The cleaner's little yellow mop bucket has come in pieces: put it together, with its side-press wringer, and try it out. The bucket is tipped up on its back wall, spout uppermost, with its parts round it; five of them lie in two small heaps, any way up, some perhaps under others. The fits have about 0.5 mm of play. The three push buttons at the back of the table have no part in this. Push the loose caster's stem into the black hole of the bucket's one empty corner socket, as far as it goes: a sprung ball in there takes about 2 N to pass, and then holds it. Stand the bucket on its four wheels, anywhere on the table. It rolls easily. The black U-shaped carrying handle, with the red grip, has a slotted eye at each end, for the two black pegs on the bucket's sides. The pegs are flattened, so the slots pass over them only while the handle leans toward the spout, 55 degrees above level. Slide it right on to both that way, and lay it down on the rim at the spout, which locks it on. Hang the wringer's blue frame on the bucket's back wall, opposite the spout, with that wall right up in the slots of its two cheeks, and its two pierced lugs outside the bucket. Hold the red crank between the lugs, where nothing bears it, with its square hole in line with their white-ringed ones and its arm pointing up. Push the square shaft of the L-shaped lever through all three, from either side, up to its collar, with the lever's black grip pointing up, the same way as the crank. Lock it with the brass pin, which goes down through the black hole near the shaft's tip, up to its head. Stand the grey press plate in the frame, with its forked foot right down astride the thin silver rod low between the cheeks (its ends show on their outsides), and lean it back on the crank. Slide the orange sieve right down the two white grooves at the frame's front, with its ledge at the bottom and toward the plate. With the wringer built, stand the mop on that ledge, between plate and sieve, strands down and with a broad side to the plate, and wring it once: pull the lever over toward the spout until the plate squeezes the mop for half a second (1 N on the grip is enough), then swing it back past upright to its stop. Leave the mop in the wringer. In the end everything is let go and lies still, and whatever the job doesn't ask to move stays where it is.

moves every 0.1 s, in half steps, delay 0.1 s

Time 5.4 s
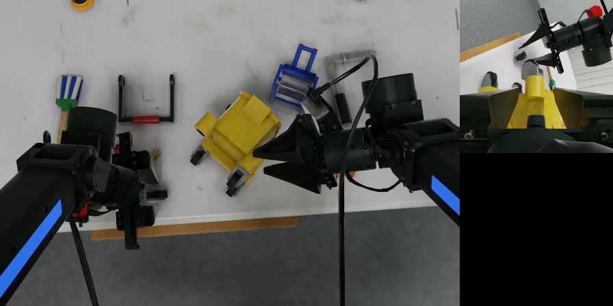C577 R510658283408538496462414534046 L471684274534594501511497401039

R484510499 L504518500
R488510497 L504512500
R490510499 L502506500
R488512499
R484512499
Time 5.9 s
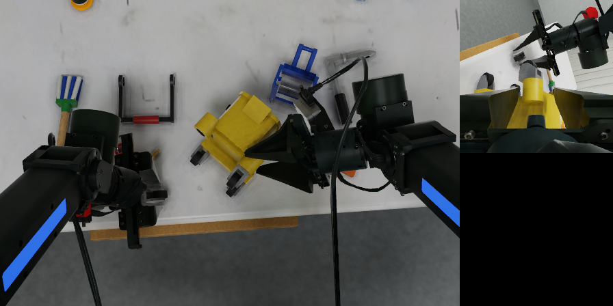C577 R507659283408538496462414533046 L471686275534594501511497401039

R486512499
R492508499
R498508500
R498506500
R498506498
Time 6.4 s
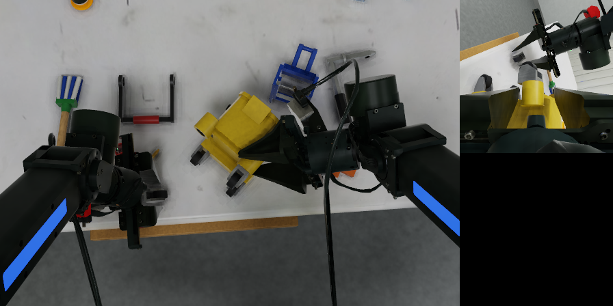C577 R505660283408538496463414534046 L472687275534594501511497401039

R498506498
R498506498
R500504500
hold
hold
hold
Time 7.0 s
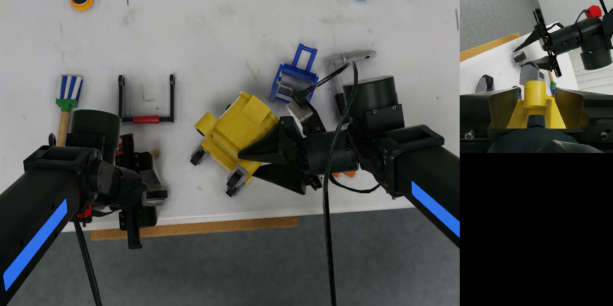C577 R505661283408538495462414534046 L472687275534594501511497401039

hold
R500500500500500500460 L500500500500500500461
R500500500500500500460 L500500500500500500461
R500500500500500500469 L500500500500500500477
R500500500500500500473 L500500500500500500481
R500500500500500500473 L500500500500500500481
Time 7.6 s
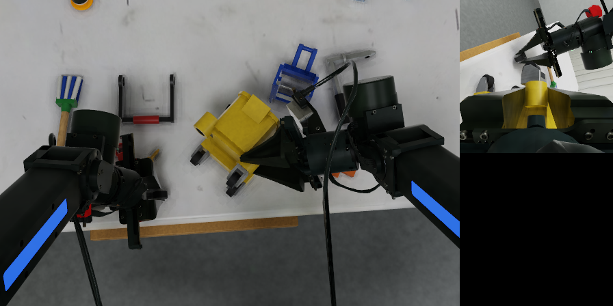C577 R505661283408539495462414534028 L472687275534594501511497401020

R500500500500500500473 L500500500500500500481
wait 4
L502488500
L502476500
L506462504506518500490
L505452510512536499490
L507458511516558497490
L510466507518570497490
L510472505520576495490
